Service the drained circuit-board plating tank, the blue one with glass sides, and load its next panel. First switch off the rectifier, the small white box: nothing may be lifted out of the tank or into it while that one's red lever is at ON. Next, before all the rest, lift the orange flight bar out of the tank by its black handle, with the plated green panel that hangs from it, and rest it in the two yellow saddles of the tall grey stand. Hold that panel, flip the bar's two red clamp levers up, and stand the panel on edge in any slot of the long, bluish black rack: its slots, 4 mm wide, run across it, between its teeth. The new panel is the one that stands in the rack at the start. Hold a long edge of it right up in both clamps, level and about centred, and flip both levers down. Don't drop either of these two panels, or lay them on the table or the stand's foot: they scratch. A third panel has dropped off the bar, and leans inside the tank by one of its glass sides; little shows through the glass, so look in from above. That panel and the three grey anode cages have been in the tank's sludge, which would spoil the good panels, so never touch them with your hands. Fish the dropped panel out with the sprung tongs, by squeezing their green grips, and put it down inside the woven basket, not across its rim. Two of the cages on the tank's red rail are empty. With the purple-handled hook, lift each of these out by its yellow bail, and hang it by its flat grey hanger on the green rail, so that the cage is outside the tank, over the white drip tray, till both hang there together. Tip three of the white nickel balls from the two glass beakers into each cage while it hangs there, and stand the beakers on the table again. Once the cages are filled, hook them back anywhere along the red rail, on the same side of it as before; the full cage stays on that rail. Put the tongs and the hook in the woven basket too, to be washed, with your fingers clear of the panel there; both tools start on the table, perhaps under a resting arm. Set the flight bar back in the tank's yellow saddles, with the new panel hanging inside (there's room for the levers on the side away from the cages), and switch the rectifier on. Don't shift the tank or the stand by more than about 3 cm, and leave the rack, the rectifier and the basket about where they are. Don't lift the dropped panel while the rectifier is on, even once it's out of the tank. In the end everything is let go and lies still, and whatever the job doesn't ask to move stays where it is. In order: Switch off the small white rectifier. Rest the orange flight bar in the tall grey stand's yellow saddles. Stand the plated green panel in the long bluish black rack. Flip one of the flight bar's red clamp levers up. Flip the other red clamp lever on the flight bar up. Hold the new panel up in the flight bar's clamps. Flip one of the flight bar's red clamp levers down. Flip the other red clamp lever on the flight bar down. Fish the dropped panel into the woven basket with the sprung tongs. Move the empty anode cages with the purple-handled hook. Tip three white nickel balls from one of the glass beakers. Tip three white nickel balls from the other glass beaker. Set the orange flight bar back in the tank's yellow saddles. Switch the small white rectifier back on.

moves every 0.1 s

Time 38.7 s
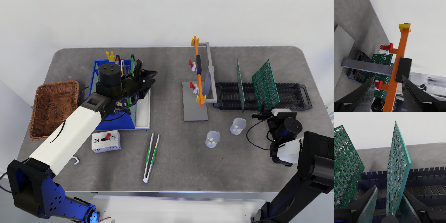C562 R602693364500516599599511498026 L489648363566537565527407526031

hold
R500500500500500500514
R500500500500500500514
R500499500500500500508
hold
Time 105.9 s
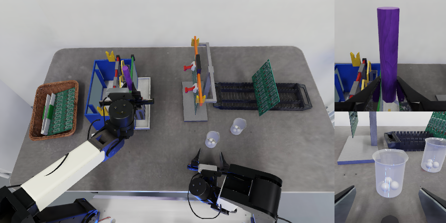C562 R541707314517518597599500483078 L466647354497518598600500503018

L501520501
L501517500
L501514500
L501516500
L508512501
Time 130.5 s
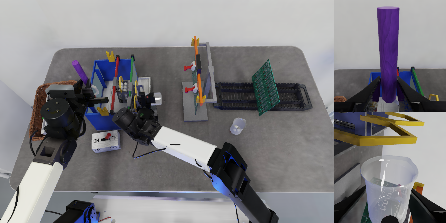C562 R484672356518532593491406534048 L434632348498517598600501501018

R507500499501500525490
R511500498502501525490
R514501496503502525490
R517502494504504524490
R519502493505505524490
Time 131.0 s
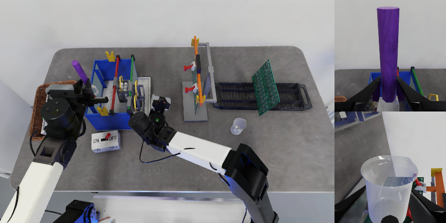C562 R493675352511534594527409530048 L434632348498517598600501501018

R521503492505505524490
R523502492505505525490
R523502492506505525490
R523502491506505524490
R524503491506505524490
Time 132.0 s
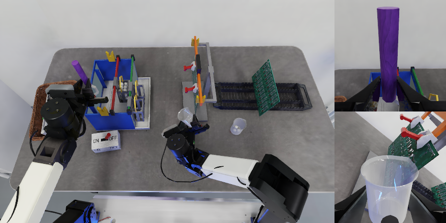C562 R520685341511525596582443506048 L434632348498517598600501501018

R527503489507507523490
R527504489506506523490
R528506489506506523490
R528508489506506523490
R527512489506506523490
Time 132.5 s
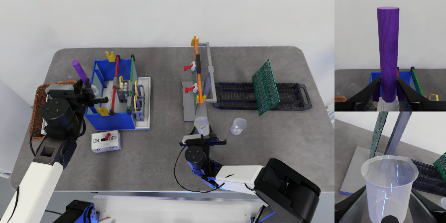C562 R534691334514522597596471492048 L434632348498517598600501501018

R527514489506506522490
R517507493505504516490
R512511495504503513490
R511519495504503512490
R513522494503503511490
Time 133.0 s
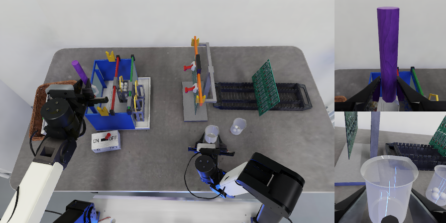C562 R542699330517520597598491485048 L434632348498517598600501501018

R509510497503502509490
R503507500503501506490
R500510501502500503490
R500511500
R500507500
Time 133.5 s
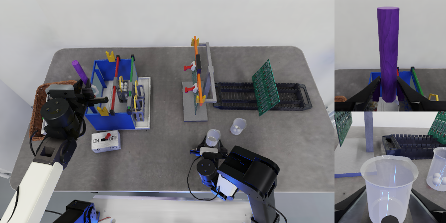C562 R544707329518519597598498482048 L434632348498517598600501501018

R500505501
R499502501
R499503500
R500504500
R500505500
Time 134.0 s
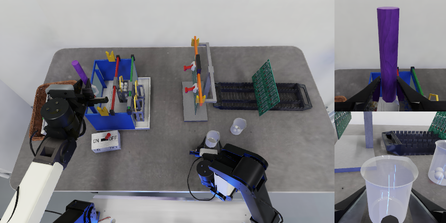C562 R544710329518519597598498482048 L434632348498517598600501501018

R499502500
hold
hold
hold
hold
hold
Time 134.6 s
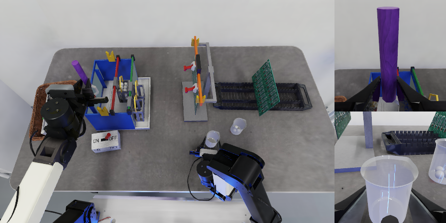C562 R544711329518518597598500482048 L434632348498517598600501501018

hold
hold
hold
hold
R500500500500499500527
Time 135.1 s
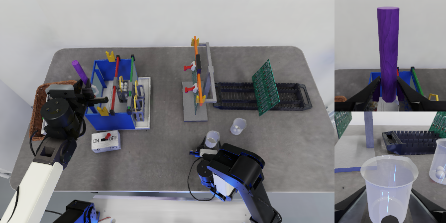C562 R544711329517518597598499482048 L434632348498517598600501501018

R500500500500500500527
R500500501500500500523
R501500501500500500505
hold
hold
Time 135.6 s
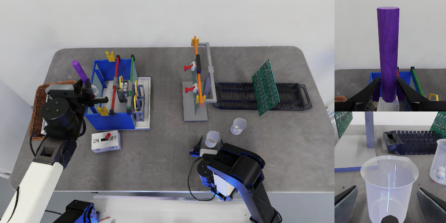C562 R544711329517518597599499483074 L434632348498517598600501501018

hold
R498494488
R496487476
R498481468499500500500
R501480466498499499500
R508482478495495498500
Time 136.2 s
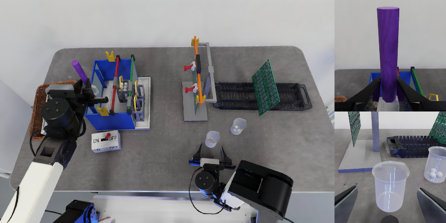C562 R542702318512519597599500487074 L434632348498517598600501501018

R514484491492492497500
R516487500491489498500
R515490502491487496500
R517493506492486496500
R518494509492486496500
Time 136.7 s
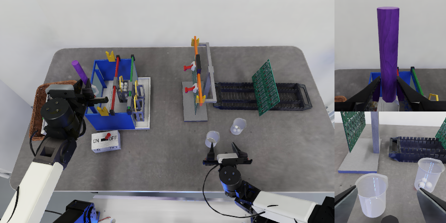C562 R551694319497529596600500503074 L434632348498517598600501501018

R517497509494486496500
R516499508495486496500
R516500508497486498500
R515500509498486499500
R515501508500486499500
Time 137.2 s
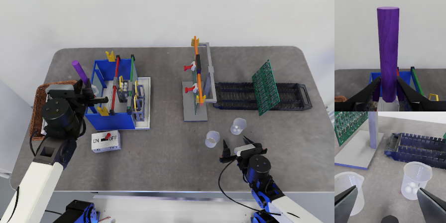C562 R562694323484536592598498518074 L434632348498517598600501501018

R515500508502486500500
R515499509504485501500
R515500510505485501500
R515500510507484502500
R517500511509483502500
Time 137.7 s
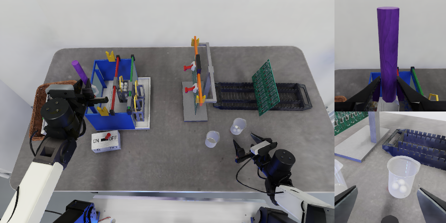C562 R573699326464535587592501538074 L434632348498517598600501501018

R515502510510482502500
R511503509511483502500
R508503507509486502500
R505502506508489501500
R503503505506491501500
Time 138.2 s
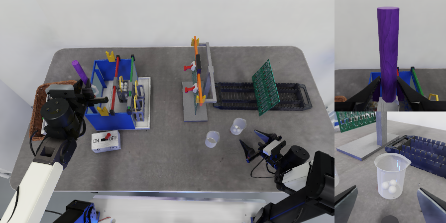C562 R579703330446524580583501556074 L434632348498517598600501501018

R503503504505493501500
R503502503504494501500
R502503503504494501500
R502503502503494501500
R502503502503495501500
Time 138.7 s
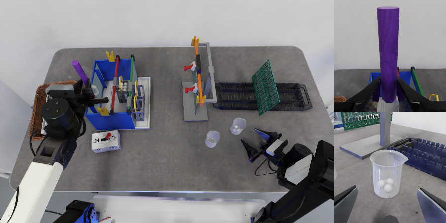C562 R581706332439520577578499562074 L434632348498517598600501501018

R501503501502496501500
R500501500501497501500
hold
hold
hold
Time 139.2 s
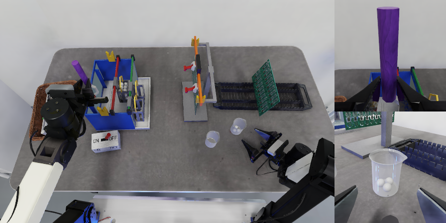C562 R581706332437518576577498564074 L434632348498517598600501501018

hold
hold
hold
hold
R492503508
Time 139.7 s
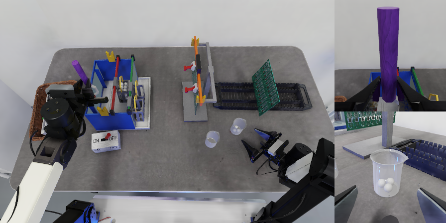C562 R581707332436518575576499565074 L434632348498517598600501501018

R485506515
R490503512
R493502512
R492504513
R490504514
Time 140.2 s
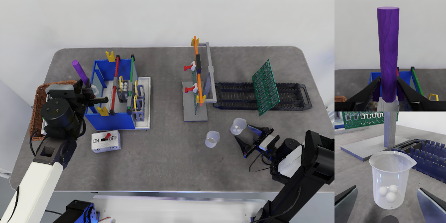C562 R575709338436518574575499566074 L434632348498517598600501501018

R495501509
R496501507
R496502507
R495502508
R495502508
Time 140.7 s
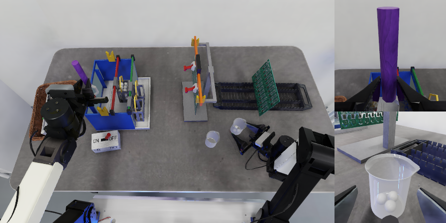C562 R573710341436518575576499565074 L434632348498517598600501501018

R496502507
R496502507
R497501506
R498501504500501501460
R500500502499501501460
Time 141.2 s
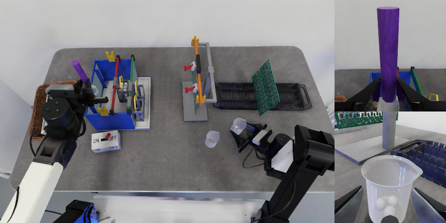C562 R571711343436518575576499565054 L434632348498517598600501501018

R500500501500501500460
R500500501500501500460
R500499501500501500460
R500499500500501500460
hold
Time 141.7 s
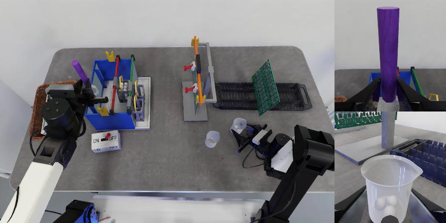C562 R571711343436518575576500565048 L434632348498517598600501501018

hold
hold
hold
R500482501
R500466501
R496453502501498498490
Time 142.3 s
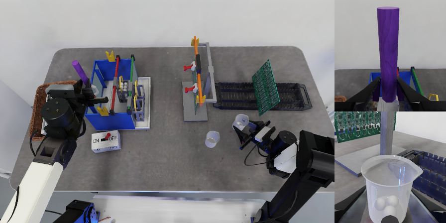C562 R571701344437517576576497564048 L434632348498517598600501501018

R492452502499497497490
R486450504500496495490
R484451506500496493490
R482451507501496491490
R481451508501496490490
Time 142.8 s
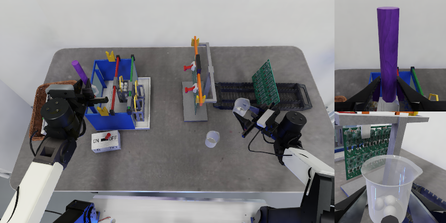C562 R565676347434520573572487569048 L434632348498517598600501501018

R479452508502495489490
R479452507502495489490
R476452507502495488490
R473453507502495487490
R465459506502494486490
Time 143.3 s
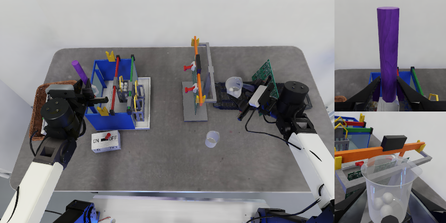C562 R551648352432529567560469574048 L434632348498517598600501501018

R459465506502493486490
R460478506501494488490
R465488506501495489490
R467492506501496490490
R479493504501497493490
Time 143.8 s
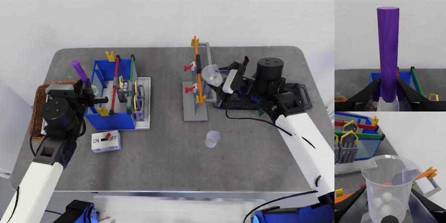C562 R533639355431539561546459578048 L434632348498517598600501501018

R478495505502497494490
R472498509502497492490
R463499509502495491490
R477499506502497494490
R480503508502497494490
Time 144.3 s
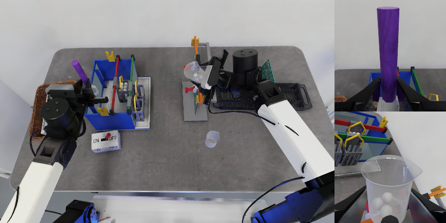C562 R520639359433546558537453580048 L434632348498517598600501501018

R475506513502496493490
R466510514502494491490
R478507509501496493490
R482510510502497494490
R479513514502497494490
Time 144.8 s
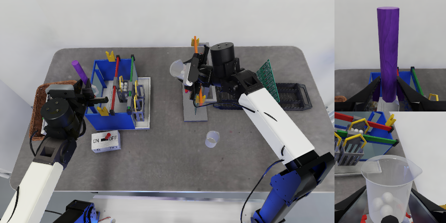C562 R509643364434551555527448581048 L434632348498517598600501501018

R472519516502495492490
R482514510501496494490
R485515511502496495490
R482517515503496495490
R477525516503495494490
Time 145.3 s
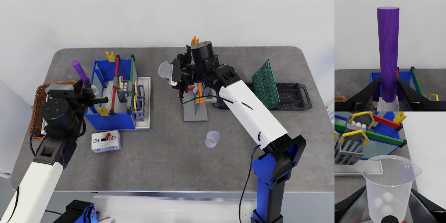C562 R498654371436557551515444581048 L434632348498517598600501501018

R484518510502496495490
R486516511503496496490
R483518514504496495490
R480525515504495495490
R485521510502496496490
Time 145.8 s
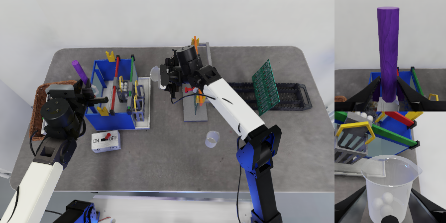C562 R490665377438561549505441580048 L434632348498517598600501501018

R489514509502497497490
R490510510503498497490
R490513508502497497490
R492514505501497497490
R494511504501498498490
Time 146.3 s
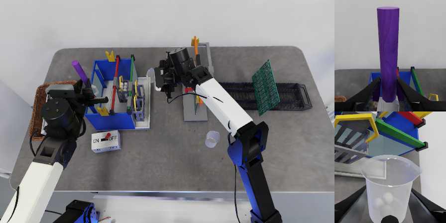C562 R486671380439563548500439579048 L434632348498517598600501501018

R495507504
R494506504501498499490
R494505505
R495507504501498499490
R495508503
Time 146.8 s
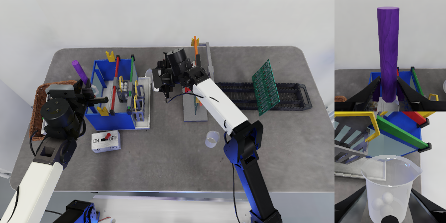C562 R484674382439563548497438578048 L434632348498517598600501501018

R496505502
R498502501
hold
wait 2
R497500500505499493490
R494500499510499487490
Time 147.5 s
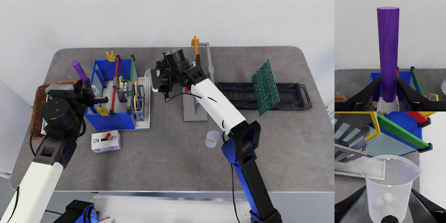C562 R483674383442564551494435575048 L434632348498517598600501501018

R493502497512499483490
R493503497512499482490
R497503499512500482490
R499502500512501483490
R499500500512501484490
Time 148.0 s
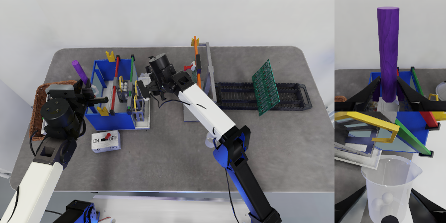C562 R480674381457566561475426563048 L434632348498517598600501501018

R499498500511501485490
R499497500511501485490
R499498500511501485490
R499499499510500486490
R499498500509500487490
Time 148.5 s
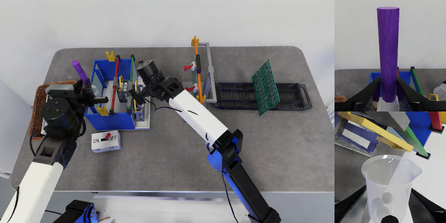C562 R478672380473563573456425549048 L434632348498517598600501501018

R500497501508501489490
R501497501508501490490
R501498500507501490490
R500497500507501491490
R500495500507501492490
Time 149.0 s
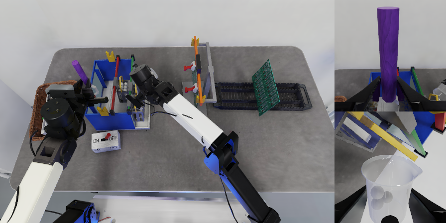C562 R478671380482558579446427542048 L434632348498517598600501501018

R499497500507501491490
R500496500507501491490
R499496500508501491490
R500498501505501494490
R501497501503500498490
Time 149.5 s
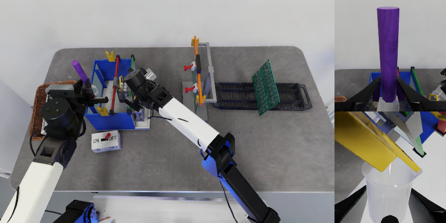C562 R477670379489553584436431535048 L434632348498517598600501501018

R502497502
R502498502
R502497502
R503497502
R502497501
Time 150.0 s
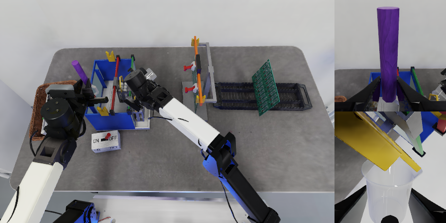C562 R477670380489552585436431534048 L434632348498517598600501501018

R502498501
hold
hold
hold
hold
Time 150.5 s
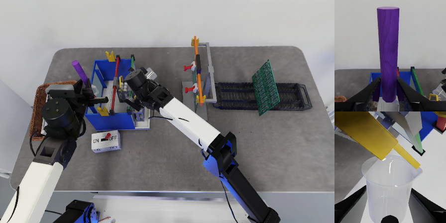C562 R477670380489552585436431534048 L434632348498517598600501501018

hold
hold
hold
hold
hold
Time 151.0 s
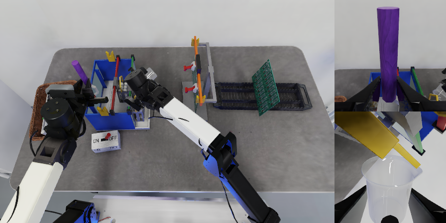C562 R477670380489551585436431534048 L434632348498517598600501501018

hold
R501501501495500506490
R503502502490500512490
R505505503486500516490
R505510502485500517490
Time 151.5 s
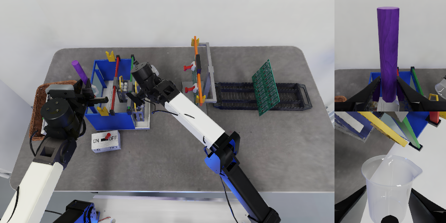C562 R480668382482557580448425541048 L434632348498517598600501501018

R503513499484499517490
R501509498485498517490
R505499495486499518490
R509493493487500519490
R513483488489502518490
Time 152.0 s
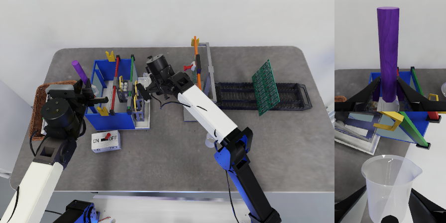C562 R484670381468566568466425556048 L434632348498517598600501501018

R515475485491502518490
R512477486493502515490
R513477486494502513490
R515478484494502511490
R518475482494503511490
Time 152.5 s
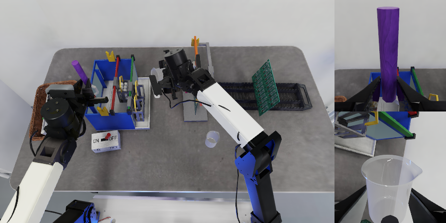C562 R492659374457564564485425565048 L434632348498517598600501501018

R510483488496502508490
R512485488496501507490 L514501503
R516486484495502508490 L528502507
R523478482496503509490 L533501509
R513482489498502507490 L517497506
